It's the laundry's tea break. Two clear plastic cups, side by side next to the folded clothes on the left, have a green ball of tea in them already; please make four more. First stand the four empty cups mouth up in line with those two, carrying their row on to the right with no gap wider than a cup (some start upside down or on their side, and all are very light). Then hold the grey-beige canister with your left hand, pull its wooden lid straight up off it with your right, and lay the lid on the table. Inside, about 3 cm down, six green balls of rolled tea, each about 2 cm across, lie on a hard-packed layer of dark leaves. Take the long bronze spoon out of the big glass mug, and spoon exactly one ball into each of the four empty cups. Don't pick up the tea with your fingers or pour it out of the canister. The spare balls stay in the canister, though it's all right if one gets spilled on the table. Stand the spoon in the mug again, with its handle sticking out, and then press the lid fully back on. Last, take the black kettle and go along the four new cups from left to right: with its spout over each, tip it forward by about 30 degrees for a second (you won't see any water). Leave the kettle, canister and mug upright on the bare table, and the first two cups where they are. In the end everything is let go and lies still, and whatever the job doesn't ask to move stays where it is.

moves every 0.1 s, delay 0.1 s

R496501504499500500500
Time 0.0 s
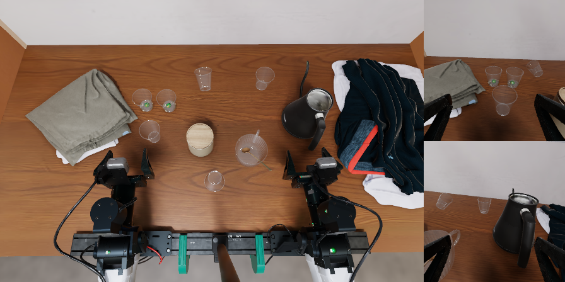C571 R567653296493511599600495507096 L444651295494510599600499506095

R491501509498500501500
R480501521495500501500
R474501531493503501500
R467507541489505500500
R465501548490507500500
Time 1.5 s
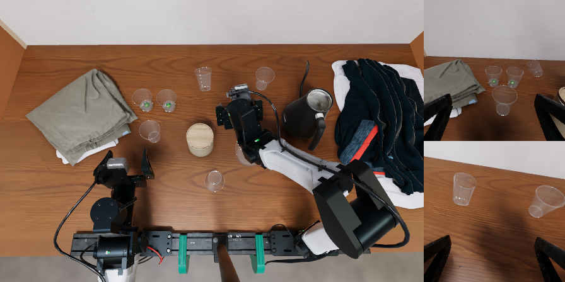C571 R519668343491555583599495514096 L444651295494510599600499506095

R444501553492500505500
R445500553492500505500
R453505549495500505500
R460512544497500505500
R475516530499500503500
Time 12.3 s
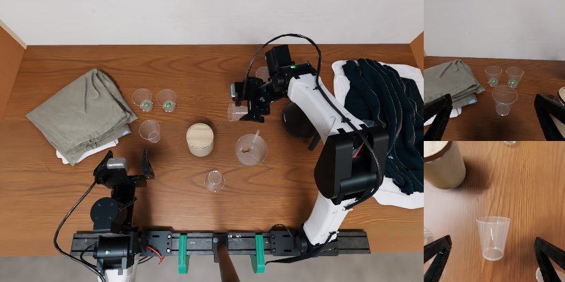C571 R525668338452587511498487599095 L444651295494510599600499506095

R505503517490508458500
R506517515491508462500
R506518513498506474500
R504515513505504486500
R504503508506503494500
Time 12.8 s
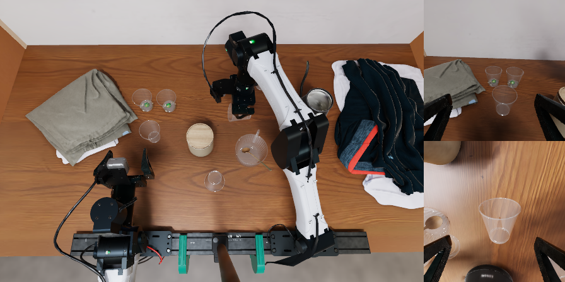C571 R524672340496600494499506600095 L444651295494510599600499506095

R503497503504502496500
R502491500503501498500
R500490500503501498500
R499490500503501499500
R499490500503501499500
R499490500503501499500
R499490500503501499500
R499490500503501499500
R499490500503501499500
R499490500503501499500
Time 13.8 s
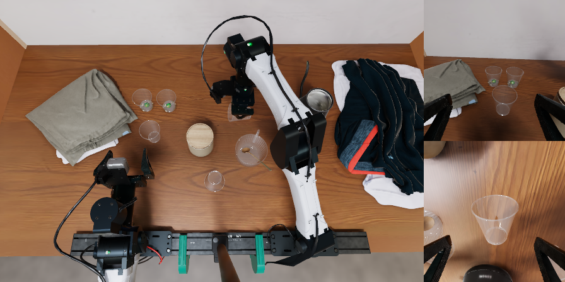C571 R525674341500600496501504600095 L444651295494510599600499506095

R499490500503500499500
R499491500
R498491500
R498491499
R497491499
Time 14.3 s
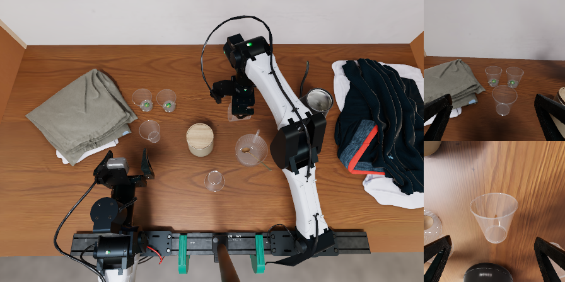C571 R526675342501600496502504600095 L444651295494510599600499506095

R497490499
R497490500
R497490500
R497490500
R497490500
R497490500
R497490500
R497491500
R498492500
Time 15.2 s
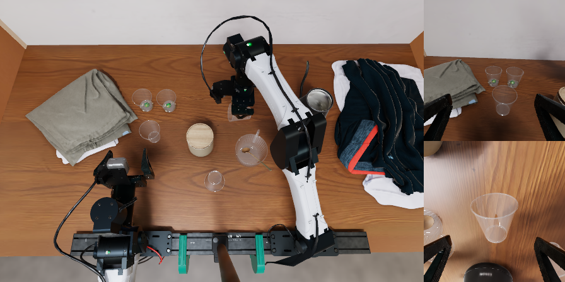C571 R525674342501600496502504600095 L444651295494510599600499506095

R498492500
R498494500503498501500
R498498501503497502500
R498512500502495501500
R498526499501494500500
R499532496499493499500
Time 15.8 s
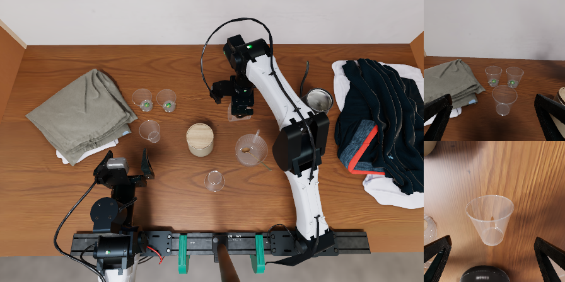C571 R525677343500600500501500600095 L444651295494510599600499506095

R500532494498494499500
R499524496498495500500
R499520497498496500500
R499512498
R500510497
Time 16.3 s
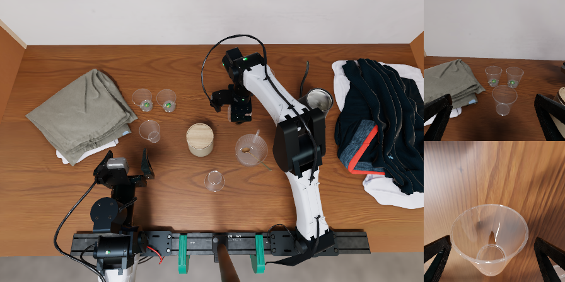C571 R525687342500600499497501600095 L444651295494510599600499506095

R500508497499498499495
R500506498499498499495
R500505498499498499494
R499505498499498500494
R499504498499498500494
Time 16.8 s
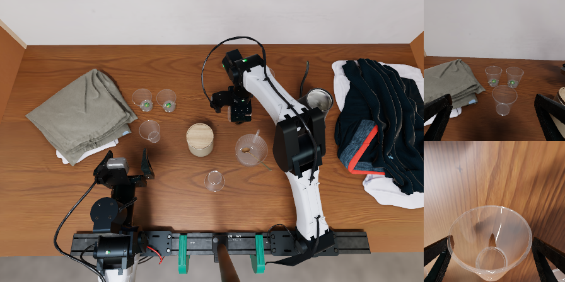C571 R525688342500600499497501600088 L444651295494510599600499506095

R499505497499498500494
R499505498499498500494
R499504498499498500494
R499503498499498500494
R499502498499498500494
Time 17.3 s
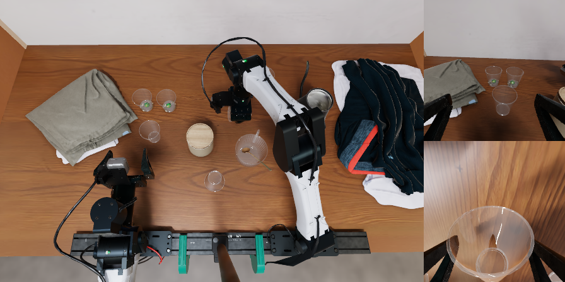C571 R525689342500600499497501600077 L444651295494510599600499506095

R499503499499498500494
R499503499499498499494
R499503499499498499494
R499503499499498500494
R499503500500498500494
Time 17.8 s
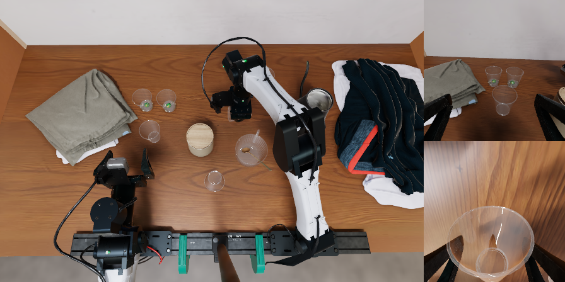C571 R525689342500600499497501600067 L444651295494510599600499506095

R499503499499498500494
R499503498499498500494
R499503498499498500494
R499503498499498500495
R499503498499498499495
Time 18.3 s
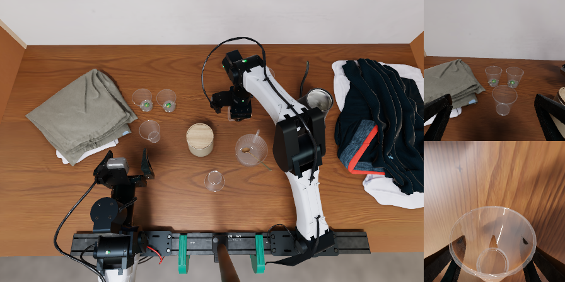C571 R525689342500600499497501600062 L444651295494510599600499506095

R499503498499498499507
R499502499
R499503499
R499503500
R499502500
R499502500
R499502500
R499502500
R499502500
R499502500
R499503500
R499503500
R499503500
R499502499
R499503499
R499503500
R499503499
R499502499
R499502499
R499503499
R499503500
R499503499
R499502499
R499503499
R499503499
R498493501500499500500
R498483503501499501500
R491468507501500509500
R485458510501501517500
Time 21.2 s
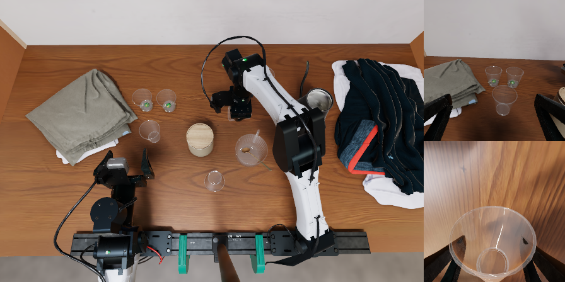C571 R525686342500600499496501600062 L444652295494510599600499506095

R471468510500501530500
R461482510499501540500
R455489509497502546500
R452488503495502549500
R448485501494501552500
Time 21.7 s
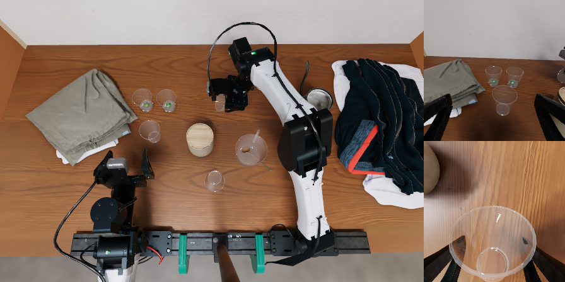C571 R512680347463593502498497600062 L444652295494510599600499506095

R448480500493501553500
R449491494489500550500
R452503488484499545500
R460506485482498539500
R466510485481497535500
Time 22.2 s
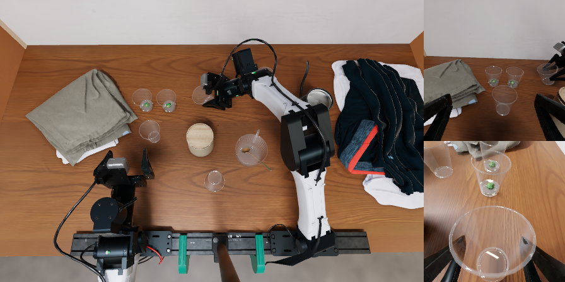C571 R493679353416554506502491600062 L444652295494510599600499506095

R473519482479497529500
R476525481478496524500
R486535480477496514500
R495543482477496505500
R500541485482497501500
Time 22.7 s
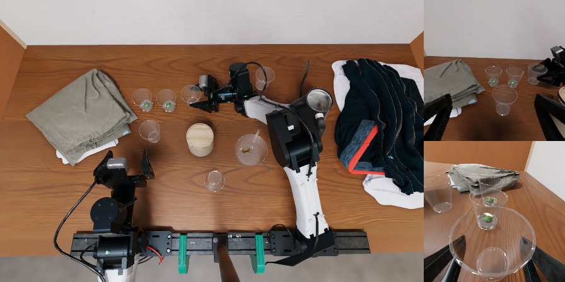C571 R482681352402522503502497600062 L444652295494510599600499506095

R501534490489498501500
R501530491491498500500
R502529491491499499500
R502529491491499498500
R502529491491499498500
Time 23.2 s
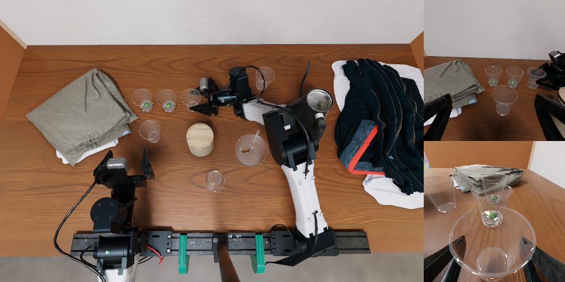C571 R482683351402520501501502600062 L444652295494510599600499506095

R502529491492499498517
R502529491492499498517
R502528491492499498509
R501523493493499499500
R501521493494499499500
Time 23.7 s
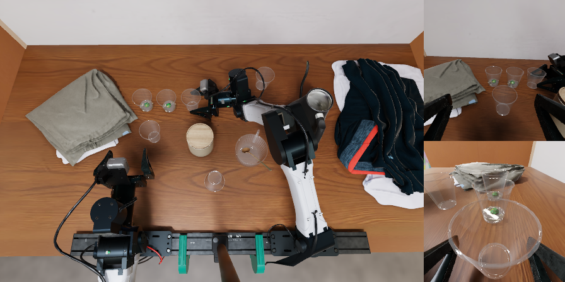C571 R482686351402520500501504600078 L444652295494510599600499506095

R501520493494499499500
R509502497497499500500
R518485502500500500500
R532473501
R545457502504500502500
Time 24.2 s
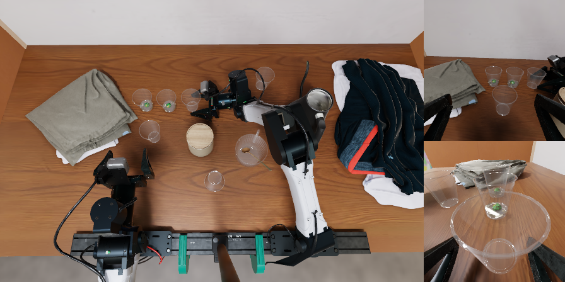C571 R484687349403522499501509600078 L444652295494510599600499506095

R558448503502510498518
R562450499497519492518
R554459496492529486509
R547468498490536482500
R550478503486542480500
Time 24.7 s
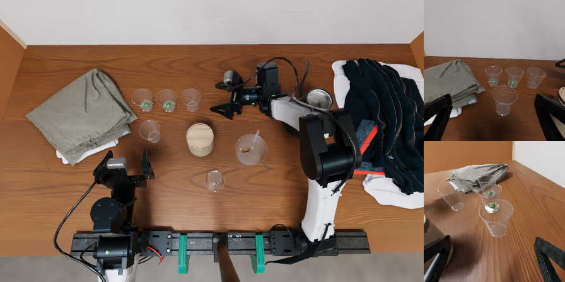C571 R504669347407532517522514597095 L444652295494510599600499506095

R557485510483546479500
R569483526486546480500
R578477538490546481500
R585486546491543481500
R585492549492540482500
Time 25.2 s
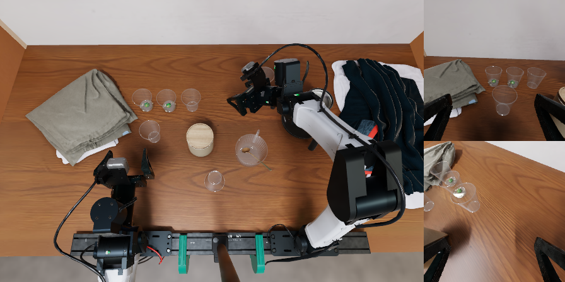C571 R525662349438562547570519568095 L444652295494510599600499506095

R582492547493537483500
R579496544493536483500
R553515541495528486500
R530528540497521489500
R511534530498512493500
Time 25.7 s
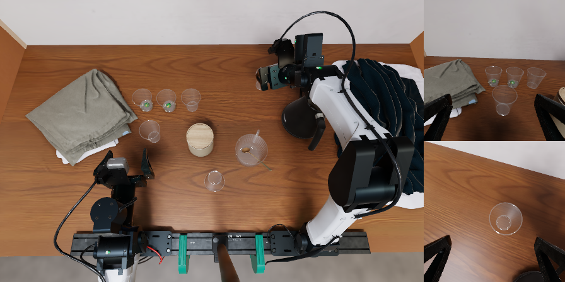C571 R550660365475576560594505533095 L444652295494510599600499506095

R503529522499508496500
R498513514501504498500
R498503511
R500501510
R500501509
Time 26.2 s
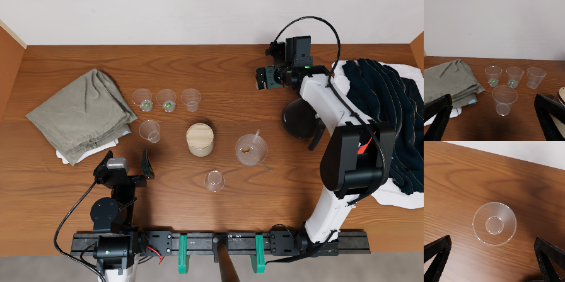C571 R551668370483579559597501526095 L444652295494510599600499506095

R500501509
R500501509
R500501509
R499501509
R500501509
R500501509
R499501509
R499501509
R499501509
R499501509
R499501509
R500502506
R500503503
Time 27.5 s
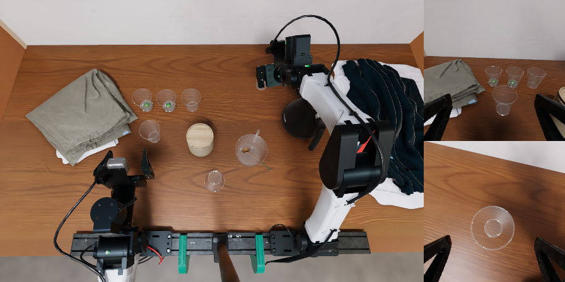C571 R551668371484578560597501525095 L444652295494510599600499506095

R500502502
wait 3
R499505503
R498511504
R497526504498500500500
R497539503496500500500
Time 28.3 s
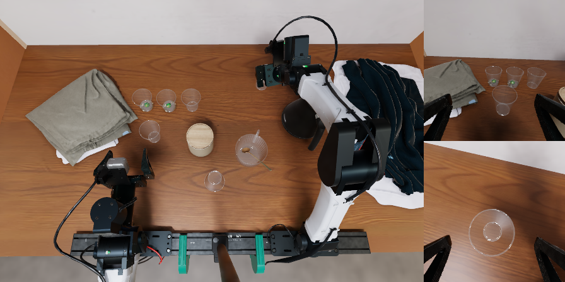C571 R551670373484577561597501524095 L444652295494510599600499506095

R497539503496500500500
R497533504497500500500
R497522504
R498515505500500500500
R499507505
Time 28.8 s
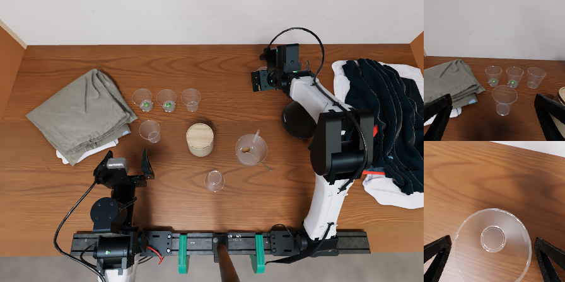C571 R550682376484579560597501524095 L444652295494510599600499506095

R499502503
R500500501501500500495
R499500501501500500495
R500501499500500500494
R500502498499500500494
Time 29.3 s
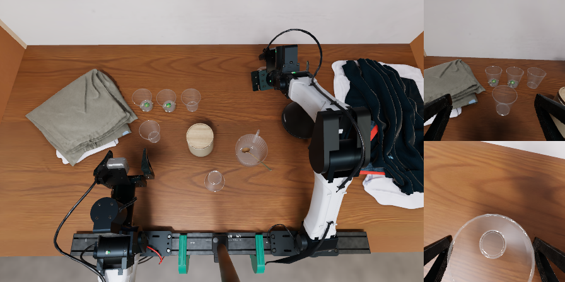C571 R549683377484578561597501524091 L444652295494510599600499506095

R500502498499500500494
R500502498499500500494
R500502498499500500494
R500502498499500500494
R500502498499500500494
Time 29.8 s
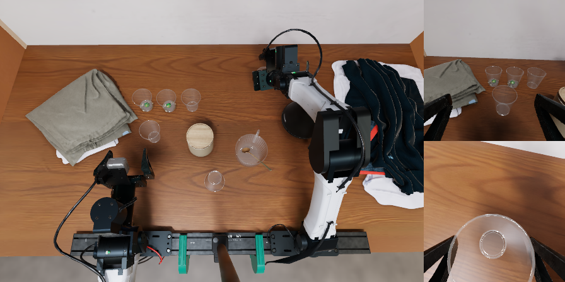C571 R549683377484578561597501524080 L444652295494510599600499506095

R500502498499500500494
R500502498499500500494
R500502498499500500494
R500502498499500500494
R500502498499499500494
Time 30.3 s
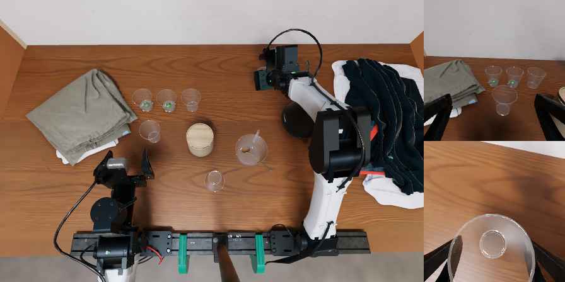C571 R549683377484578561597501524069 L444652295494510599600499506095

R500502499499500500494
R500501499499500500495
R500501499500499500495
R500501499500499500507
hold
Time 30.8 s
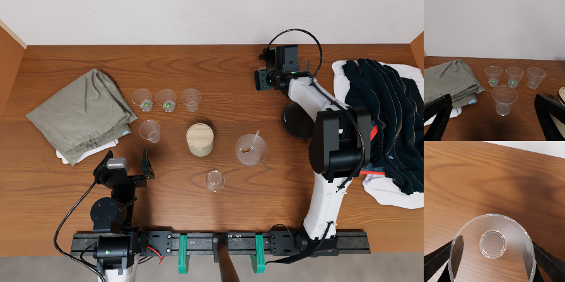C571 R549683377484578561597501524067 L444652295494510599600499506095

R500502499
R500502499
R500502499
R500502499
R500502499
R500502499
R500502499
R500502499
R500502499
R501502499
R501502499
R501502499
R500502499
R500502499
R500502499
R501502499
R501502499
R500502499
R500502498
R500502499
R501502498
R501502498
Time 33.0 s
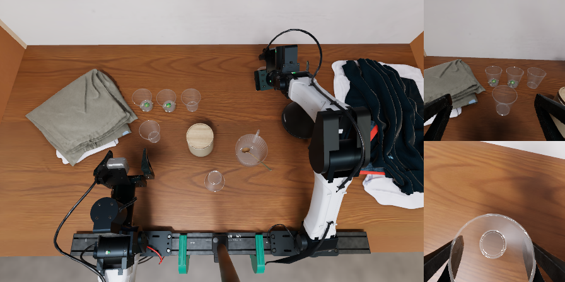C571 R549683377484577561597501525067 L444652295494510599600499506095

R501502498
R500483498501500500500
R500464498503500500500
R500457485501503500500
R500451473501506500500
R497457456504513500500
R494470442505519501500
R495487442505522501500
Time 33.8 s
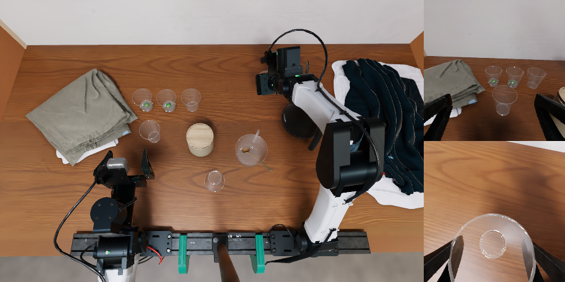C571 R549676365487580559598501520067 L444652295494510599600499506095

R499496449504522501500
R506511470502518500500
R509523486500513499500
R508520497501509499500
R506519499500506499500
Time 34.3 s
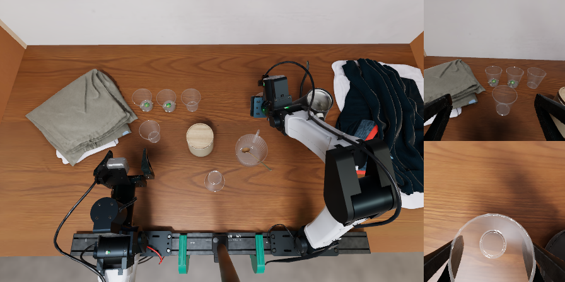C571 R547682349498579561600500503067 L444652295494510599600499506095

R504511499500504499500
R503511496498503499500
R503511494497503499500
R503511494497503499500
R503511494497503499514
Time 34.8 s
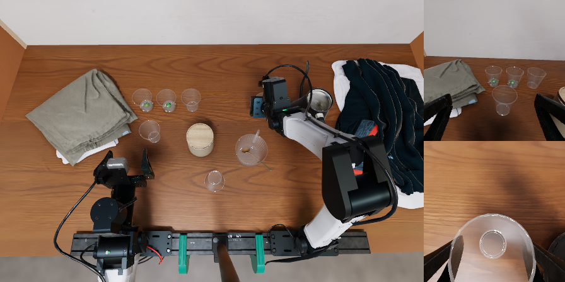C571 R547683350499577563600501501067 L444652295494510599600499506095

R503511494497503499511
R503509495497502499506
R502501499
hold
R502499500
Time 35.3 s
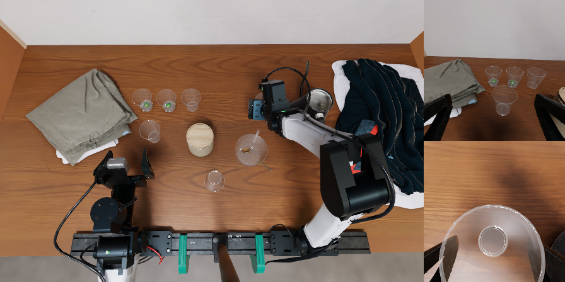C571 R548686349500579561600500501079 L444652295494510599600499506095

R502486497501502500500
R501473495502502500500
R504456487504502500517 L506498497499502501500
R505438482507502501517 L513496496497503501500
R504447488507502501509 L510493496498502501500
R502466495506502501500 L502486497
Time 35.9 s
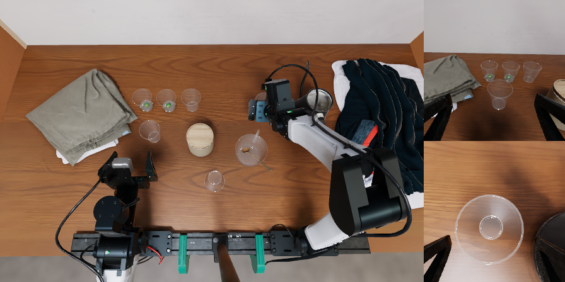C571 R549677344500579561600500501095 L447654295498515599600500502095

R501487498502502500500 L495487498503497500500
R502492497 L496490499502498500500
R501492498 L497490499
R501491499 L498490499
R501491499 L498490499
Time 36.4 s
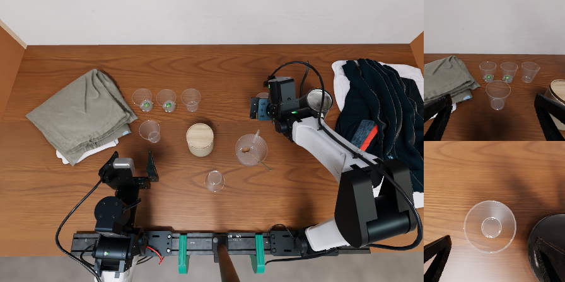C571 R549673343499578562600500501095 L447653294497515599600500502095

R502491499 L498490499
R502491499502503500500 L498490499
R501491499502502500500 L498490499
R501491498 L499490499
R501491498 L499490499
R501491499 L499490499
R501490499 L499490499
R501490499 L499490499
R501490499502502500500 L499493499
R501490499 L499495499
R501490499502502500500 L499494499
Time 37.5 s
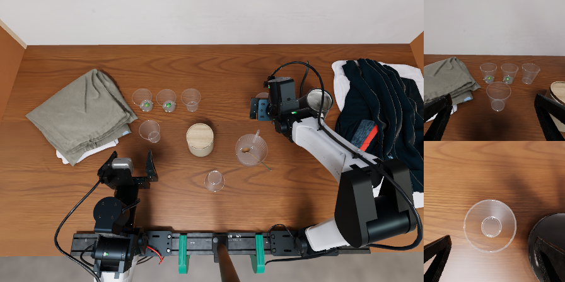C571 R549674343499578562600500501095 L447652294497514599600500503095

R501490499 L499494499
R501490499502502500500 L499494499
R502490499 L499494499
R502491500 L499495499
R501494501 L499495499
R501497500 L499495499
R500497500 L499495499
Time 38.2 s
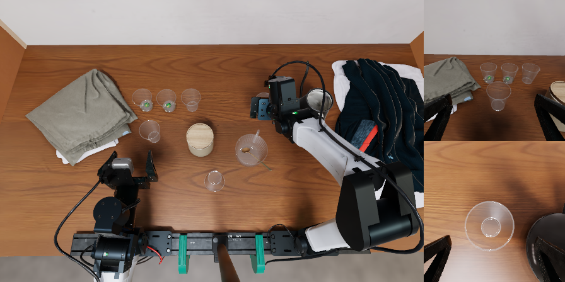C571 R549672343500577563600500499095 L447652294497514599600500503095

R500497500 L499495499
R504499493 L505493497498501500500
R508500485 L511492494495502499500
R515488474503501499500 L526492489493507497500
R520475470507501500500 L535497484490510496500
R526462463511500500500 L545504481485512496500
R532460457511500499500 L550508480481512497500
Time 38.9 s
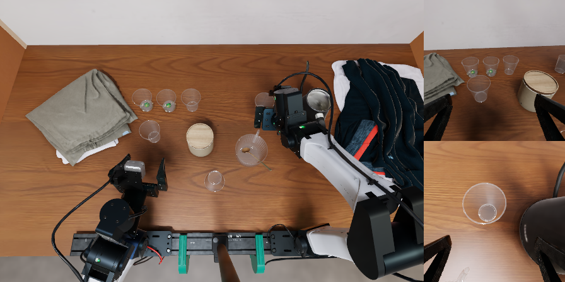C571 R552668333500576565600500499095 L460651289515525596599499485095

R535461454510500499500 L552512480480510500500
R533463454510499499500 L552513481482508502500
R531460456511498500500 L553514481485508505500
R529458457512497500500 L555515481486509507500
R525455461512496499500 L550523487489508508500
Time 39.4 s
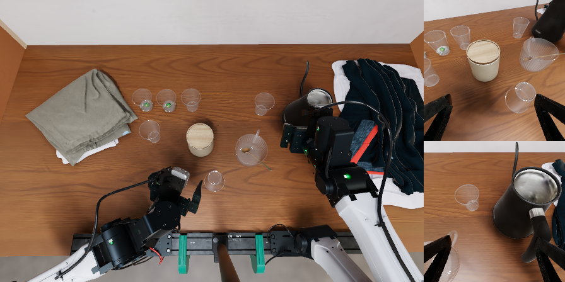C571 R568650312503564577600501495095 L487658278537553577591499458095

R522455464512495499500 L545530493491508507500
R514466473509495499500 L526533500494504505500
R507469482509494499500 L513532503496502503500
R500477493506493499500 L502523501497501503500
R498483499504494500500 L494521499497500505500
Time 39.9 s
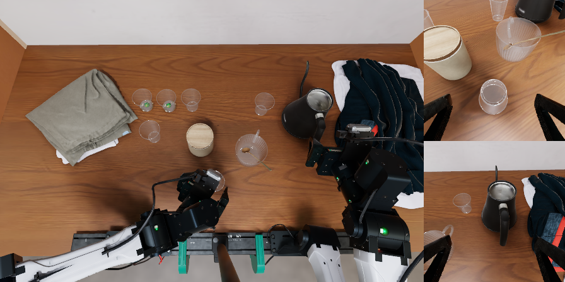C571 R577637298505553585600501494095 L503667277540561568587500450095

R496486502503495500500 L493516498498500504500
R497486502503496500500 L493515499498500504500
R499486502503497499500 L493514499498500504500
R500486502503498499500 L493514499499500504500
R500486502503499499500 L493514498499500504500
